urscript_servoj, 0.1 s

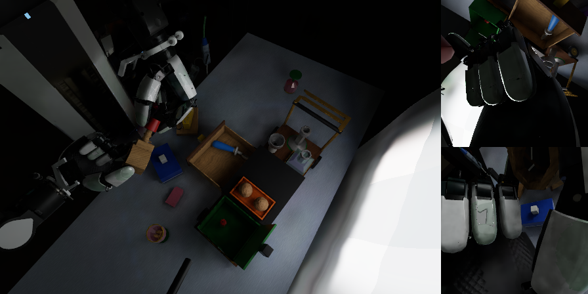R joints -55 -37 48 -66 66 -152, 319 -83 265, 80 58 -15, 59 -74 32, 52, tips 39 106 69, 39 29 76, 23 74 8, 39 72 -5, 53 72 -17. L joints -9 -63 19 -143 -88 86, 310 -8 284, 50 -86 -10, 56 41 -72, 23, tips 31 -97 71, 31 -48 73, 19 -74 9, 32 -73 -5, 47 -73 -20. Camera 578 -108 717, -26 32 -91, 77 63 0
servoj([-0.9600, -0.6525, 0.8302, -1.1552, 1.1521, -2.6465]) # right
rq_move(115) # right
set_thumb([0.039, 0.106, 0.069]) # right
set_index([0.039, 0.029, 0.076]) # right
set_middle([0.023, 0.074, 0.008]) # right
set_ring([0.039, 0.072, -0.005]) # right
set_little([0.053, 0.072, -0.017]) # right
servoj([-0.1616, -1.0927, 0.3229, -2.4930, -1.5434, 1.4947]) # left
rq_move(193) # left
set_thumb([0.031, -0.097, 0.071]) # left
set_index([0.031, -0.048, 0.073]) # left
set_middle([0.019, -0.074, 0.009]) # left
set_ring([0.032, -0.073, -0.005]) # left
set_little([0.047, -0.073, -0.020]) # left

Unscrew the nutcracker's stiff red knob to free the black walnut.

servoj([-0.9943, -0.6657, 0.8210, -1.1068, 1.1406, -2.7226]) # right
rq_move(238) # right
set_thumb([0.039, 0.107, 0.069]) # right
servoj([-0.2328, -1.1137, 0.4001, -2.6929, -1.5858, 1.4921]) # left
rq_move(255) # left
